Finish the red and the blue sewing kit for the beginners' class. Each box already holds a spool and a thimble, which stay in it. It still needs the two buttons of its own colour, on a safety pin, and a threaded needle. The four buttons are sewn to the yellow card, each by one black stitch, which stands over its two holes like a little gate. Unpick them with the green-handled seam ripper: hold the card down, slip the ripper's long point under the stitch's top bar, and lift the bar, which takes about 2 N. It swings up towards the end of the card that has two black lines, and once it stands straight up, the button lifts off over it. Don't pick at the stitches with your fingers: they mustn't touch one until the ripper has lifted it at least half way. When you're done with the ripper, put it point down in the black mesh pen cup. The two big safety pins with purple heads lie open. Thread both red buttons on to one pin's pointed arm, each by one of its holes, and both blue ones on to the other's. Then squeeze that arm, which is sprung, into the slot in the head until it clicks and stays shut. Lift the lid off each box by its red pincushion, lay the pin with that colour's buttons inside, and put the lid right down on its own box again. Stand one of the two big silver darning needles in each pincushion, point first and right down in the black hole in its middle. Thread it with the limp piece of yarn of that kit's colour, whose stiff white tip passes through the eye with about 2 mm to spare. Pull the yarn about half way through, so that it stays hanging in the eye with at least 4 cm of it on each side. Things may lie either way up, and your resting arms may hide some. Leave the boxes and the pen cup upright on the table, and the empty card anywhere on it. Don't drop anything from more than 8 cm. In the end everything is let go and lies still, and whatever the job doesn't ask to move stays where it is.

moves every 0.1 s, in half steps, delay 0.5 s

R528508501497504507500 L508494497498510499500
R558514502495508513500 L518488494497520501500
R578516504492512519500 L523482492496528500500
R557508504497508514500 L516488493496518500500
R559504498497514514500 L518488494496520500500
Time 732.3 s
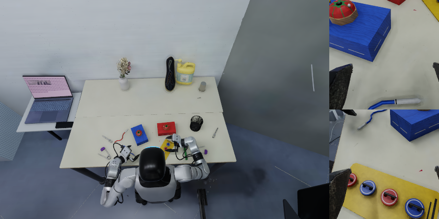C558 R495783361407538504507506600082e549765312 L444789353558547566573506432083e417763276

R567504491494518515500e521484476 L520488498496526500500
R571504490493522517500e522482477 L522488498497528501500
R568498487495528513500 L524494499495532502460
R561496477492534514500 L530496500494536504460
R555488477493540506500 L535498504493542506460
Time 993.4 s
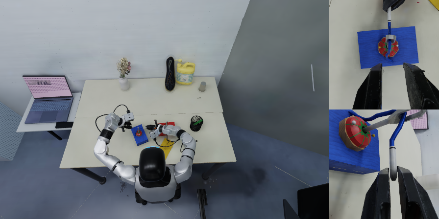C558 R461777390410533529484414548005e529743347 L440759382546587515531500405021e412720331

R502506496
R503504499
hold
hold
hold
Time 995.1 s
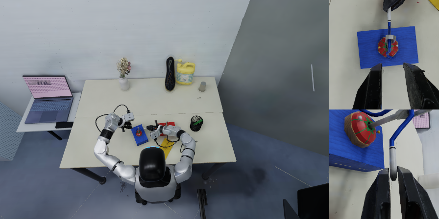C558 R462778390411534529483414548005e528744347 L441759382546587515531500405021e412720331

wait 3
R516494487
R530490475
R530488469
R511492474
R505492478
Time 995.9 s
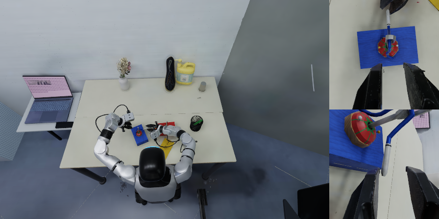C558 R462778390411534529483414548024e529743347 L441759382546587515531500405021e412720331

R511492485
R513492484
R510492487
R509492489
R509492489
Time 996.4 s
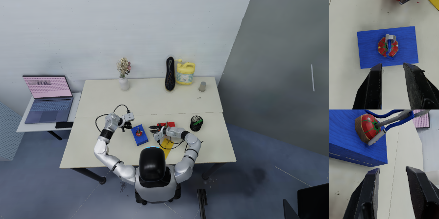C558 R467777386411534529483414548024e536740345 L441759382546587515531500405021e412720331

R509492489
R506494490
R502496494
hold
hold
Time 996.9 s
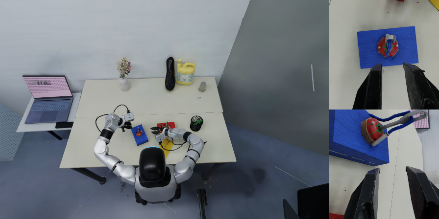C558 R470776383411534529483414548024e540739343 L441759382546587515531500405021e412720331

hold
hold
hold
hold
hold
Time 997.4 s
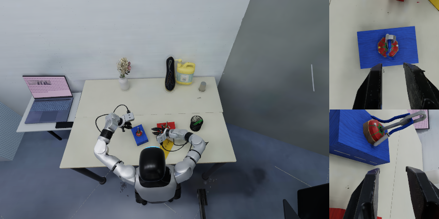C558 R472775382411534529482414548024e542738342 L441759382546587515531500405021e412720331

hold
hold
hold
hold
hold
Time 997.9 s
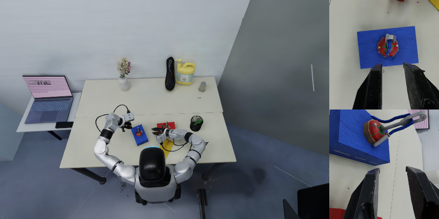C558 R472775382411534529482414548024e542738342 L441759382546587515531500405021e412720331

hold
hold
hold
hold
hold
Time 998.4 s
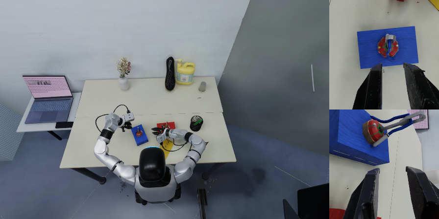C558 R472775382411534529483414548024e542738342 L441759382546587515531500405021e412720331

done
